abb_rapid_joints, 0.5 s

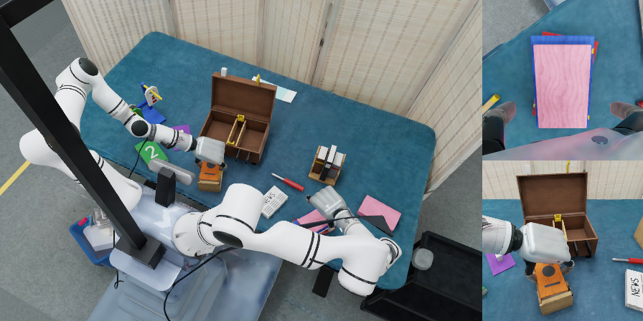R joints 5 -67 32 -63 17 -58 -160, 286 -393 87, 0 0 -100, 57 82 0, 99, tips -5 68 145, -11 155 151, -15 87 76, -34 78 72, -51 80 66. L joints -59 -84 -11 -102 55 24 69, 303 23 69, -13 1 -99, 34 -94 -6, 64, tips 5 81 136, 19 137 151, 21 87 84, 37 78 73, 54 80 67. Camera -237 -341 1155, 48 22 -85, 42 -91 1
T_ROB_R: MoveAbsJ [5.3,-66.8,32.0,-62.7,17.3,-58.4,-159.9], vmax, fine, tool0;
T_ROB_R: g_MoveTo 98.6;
T_ROB_R: Set_thumb [-4.9,67.5,144.5];
T_ROB_R: Set_index [-11.5,154.8,151.3];
T_ROB_R: Set_middle [-15.4,86.7,76.4];
T_ROB_R: Set_ring [-34.2,78.5,72.4];
T_ROB_R: Set_little [-51.5,80.4,66.3];
T_ROB_L: MoveAbsJ [-58.7,-84.5,-11.4,-101.6,54.8,23.8,68.7], vmax, fine, tool0;
T_ROB_L: g_MoveTo 63.5;
T_ROB_L: Set_thumb [4.6,81.2,135.7];
T_ROB_L: Set_index [19.2,137.0,151.4];
T_ROB_L: Set_middle [21.2,86.7,83.8];
T_ROB_L: Set_ring [37.0,77.7,72.6];
T_ROB_L: Set_little [54.3,79.9,67.2];

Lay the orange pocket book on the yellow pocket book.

T_ROB_R: g_MoveTo 104.0;
T_ROB_R: Set_thumb [-4.9,67.8,144.4];
T_ROB_R: Set_index [-11.5,154.6,151.3];
T_ROB_L: MoveAbsJ [-43.4,-90.2,-24.9,-94.6,81.7,8.6,53.6], vmax, fine, tool0;
T_ROB_L: g_MoveTo 15.5;
T_ROB_L: Set_thumb [4.6,81.1,135.8];
T_ROB_L: Set_index [19.2,136.8,151.4];
